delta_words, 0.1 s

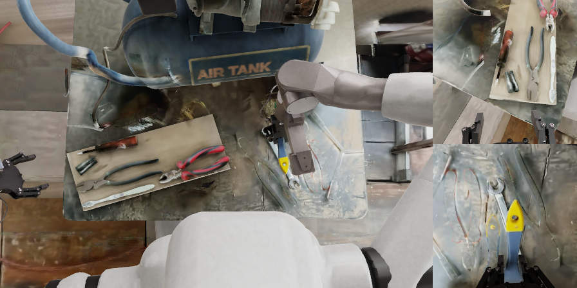R 162 1034 200, 4 98 -20, -99 0 -17, 21. L -421 977 109, 63 71 33, 47 -1 -88, 70. Camera 1100, 0 98 18, 100 0 0

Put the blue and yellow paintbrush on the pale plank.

R left 4 up 10 near 3 cw 1 close 21 L right 0 open 1
